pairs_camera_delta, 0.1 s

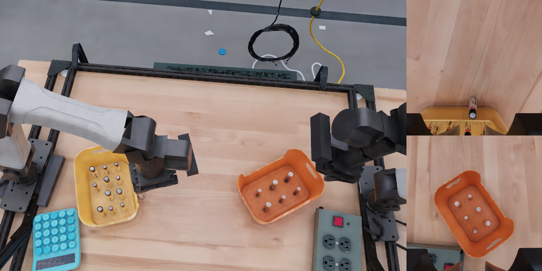R 279 80 828, -47 35 81, 11 -89 44, 32. L -154 119 913, 4 42 90, 25 87 -42, 34. Camera 967, 2 -44 -90

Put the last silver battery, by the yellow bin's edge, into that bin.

R: position x=+0 y=+0 z=+0 rotation rx=+0.0 ry=+0.0 rz=-0.1 grip=-1 | L: position x=-2 y=+11 z=+23 rotation rx=+0.0 ry=-0.1 rz=+0.1 grip=-1
